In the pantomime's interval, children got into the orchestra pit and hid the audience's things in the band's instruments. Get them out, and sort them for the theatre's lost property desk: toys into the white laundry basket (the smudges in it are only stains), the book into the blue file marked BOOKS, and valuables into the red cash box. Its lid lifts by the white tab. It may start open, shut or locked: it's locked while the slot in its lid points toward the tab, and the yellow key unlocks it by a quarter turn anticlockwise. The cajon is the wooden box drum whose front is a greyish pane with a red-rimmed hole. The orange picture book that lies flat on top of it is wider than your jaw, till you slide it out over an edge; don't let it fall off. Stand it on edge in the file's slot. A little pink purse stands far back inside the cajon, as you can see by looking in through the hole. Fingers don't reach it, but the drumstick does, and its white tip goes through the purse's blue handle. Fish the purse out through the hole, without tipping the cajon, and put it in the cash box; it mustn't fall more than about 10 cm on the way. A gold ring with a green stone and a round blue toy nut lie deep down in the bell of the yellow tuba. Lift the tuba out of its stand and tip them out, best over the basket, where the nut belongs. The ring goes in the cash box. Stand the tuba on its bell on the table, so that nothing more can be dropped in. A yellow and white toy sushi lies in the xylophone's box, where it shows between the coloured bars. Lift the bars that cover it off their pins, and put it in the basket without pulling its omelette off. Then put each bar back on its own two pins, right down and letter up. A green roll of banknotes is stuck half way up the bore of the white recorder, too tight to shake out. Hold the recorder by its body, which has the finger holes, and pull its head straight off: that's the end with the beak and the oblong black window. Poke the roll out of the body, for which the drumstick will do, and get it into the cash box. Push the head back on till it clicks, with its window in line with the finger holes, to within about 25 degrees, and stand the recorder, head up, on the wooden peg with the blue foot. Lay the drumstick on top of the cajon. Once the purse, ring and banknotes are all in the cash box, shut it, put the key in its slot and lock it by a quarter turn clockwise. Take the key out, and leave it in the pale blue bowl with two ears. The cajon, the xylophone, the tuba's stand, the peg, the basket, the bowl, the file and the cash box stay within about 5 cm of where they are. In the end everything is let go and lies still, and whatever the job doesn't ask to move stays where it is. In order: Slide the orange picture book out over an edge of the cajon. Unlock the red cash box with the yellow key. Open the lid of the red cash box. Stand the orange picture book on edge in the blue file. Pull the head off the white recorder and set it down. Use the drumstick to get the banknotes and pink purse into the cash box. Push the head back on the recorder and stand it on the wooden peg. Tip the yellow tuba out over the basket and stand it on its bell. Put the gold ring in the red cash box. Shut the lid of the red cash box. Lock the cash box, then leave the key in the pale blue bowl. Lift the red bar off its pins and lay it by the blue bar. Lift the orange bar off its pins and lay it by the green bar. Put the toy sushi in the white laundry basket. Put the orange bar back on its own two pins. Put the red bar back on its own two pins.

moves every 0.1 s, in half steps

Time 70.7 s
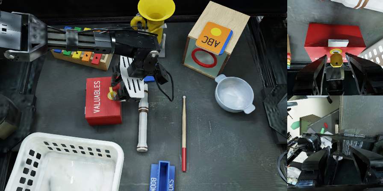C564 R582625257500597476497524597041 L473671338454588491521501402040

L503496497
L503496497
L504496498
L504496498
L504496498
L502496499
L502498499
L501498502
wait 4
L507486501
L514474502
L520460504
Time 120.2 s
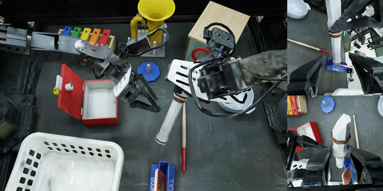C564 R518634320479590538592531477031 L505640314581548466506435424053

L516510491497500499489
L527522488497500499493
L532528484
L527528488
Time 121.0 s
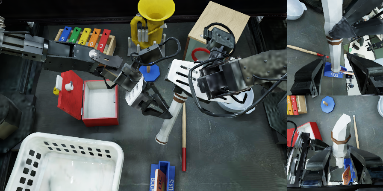C564 R518634320479590538592531477031 L512644310582546465505434425044

L512514497
L512514497
L514518496
L514516496
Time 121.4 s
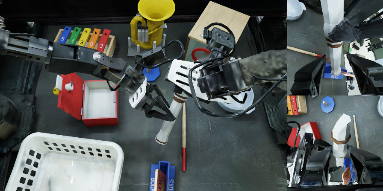C564 R518634320479590538592531477031 L514645309582546465505434425044

L508512499
L504508500
L503508501
L501510502
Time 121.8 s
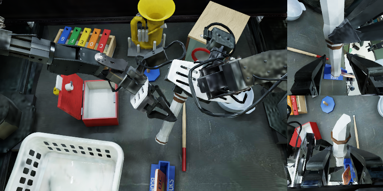C564 R518634320479590538592531477031 L515645309582546465505434425044

L501510502500500500460
L501508502500500500460
L499508498500500500470
L498508501499500503476
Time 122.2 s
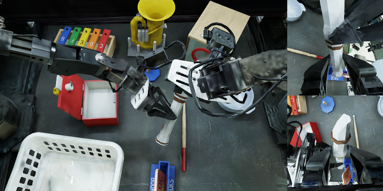C564 R518634320480590538592531477031 L515645309582545465504434425024

L498508501499500503476
L498508501501500502476
L498506501
L498506501
L498506501
L498506501
L500504500
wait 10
R502494504
R503492507
R505486511
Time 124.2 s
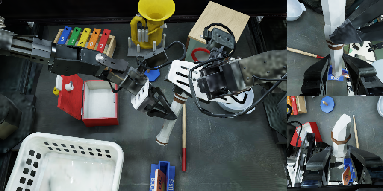C564 R518634320480590538592530477031 L515646309582546465505434425024

R507480516
R511474519
R512470523
R512468523
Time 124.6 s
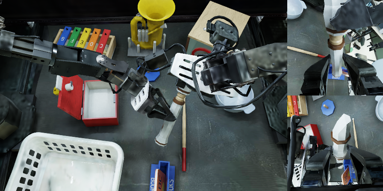C564 R520631323480590539592531477031 L515647309581547465505435425024

R512472523 L501490502
R516470526 L501490502
R516470526 L501490502
R509478516 L500490500
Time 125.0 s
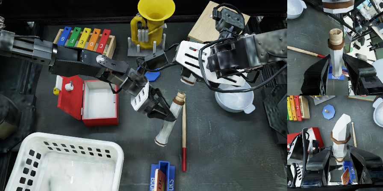C564 R522627327479590539592531477031 L515647309581547465506434425024

R504488509 L500490500
R503494501 L501492502
R502496499 L501492502
L501494502
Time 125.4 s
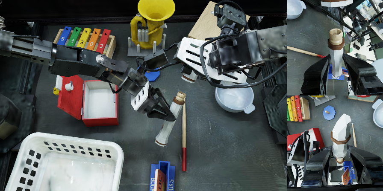C564 R522626328479590539592531477031 L515647309581546465505434425024

L500496500
hold
hold
hold
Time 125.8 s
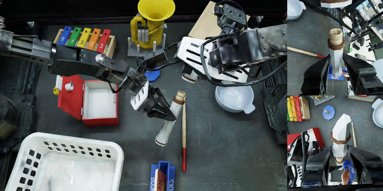C564 R522626328479590538592531477031 L515646309582546465505434425024

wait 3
R507488510
R514478522
R517492514505502496490
R515510500508502494490
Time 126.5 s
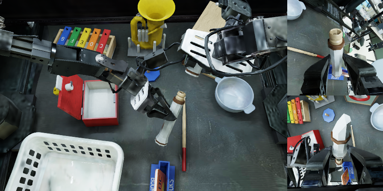C564 R524623330480590539592530476031 L515646309582546465505434425024

R514526487512498492490
R516536482513496490490
R517538479513496490490
R517540479513498490490
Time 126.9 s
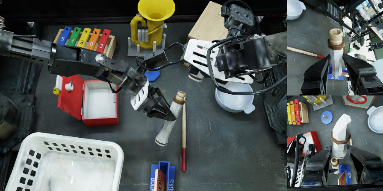C564 R527627328482588544593529479031 L515646309582546465505434425024

R514536483513498490490
R514540483512498488490
R515542485512498488490
R517544484513498490490
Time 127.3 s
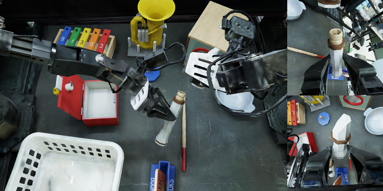C564 R529631326485586549594527481031 L515646309582546465505434425024

R516544482515496489490
R516544482515496489490
R519544483514498487490
R519544483514498487490
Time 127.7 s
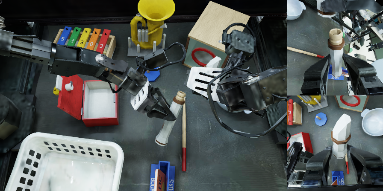C564 R531636323488583555596524484031 L515646309582546465505434425024

R515534489511498491490
R513534490511498491490
R515538489514498492490
R516544486515496489490
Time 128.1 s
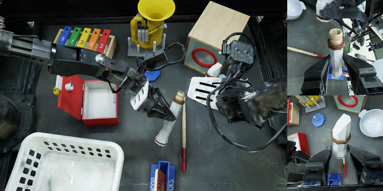C564 R532640322490580559596522485031 L515646309581546465505434425024

R516542482515496489490
R518542486515498489490
R518542486516498491490
R518542487516496491490
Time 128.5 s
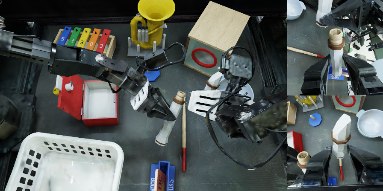C564 R534645319493577564597520488031 L515646309581546465505434425024

R515534489512496492490
R516534491512498492490
R516536491514498492490
R517540490516496491490
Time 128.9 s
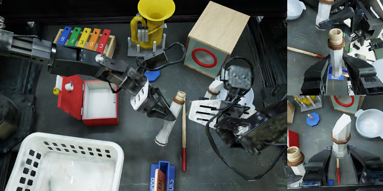C564 R535650318494573568598518490031 L515646309581546465505434425024

R518540487516496491490
R519542489516496491490
R520540491516496491490
R520540491516496491490
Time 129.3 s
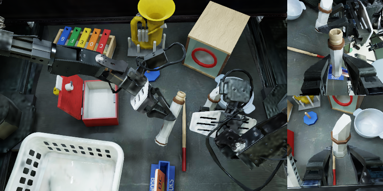C564 R537655316495569572599515492031 L515646309581546465505434425024

R519532494514498492490
R518532492514498492490
R519534494515498493490
R521536493516496493490
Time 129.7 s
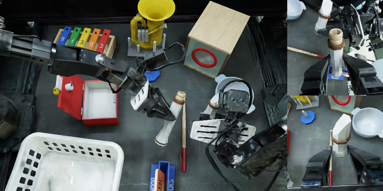C564 R539659314496565576599513494031 L515646309581546465505434425024

R523538492516496493490
R524538494516496491490
R524538494516496491490
R524536494516496493490
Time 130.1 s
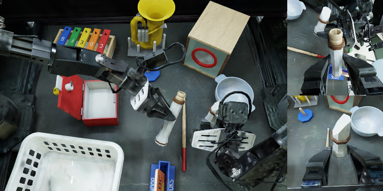C564 R541665313497561580599510496031 L515646309581546465505434425024

R523530497515496493490
R521530497515496493490
R522532499516496493490
R523534498516496493490
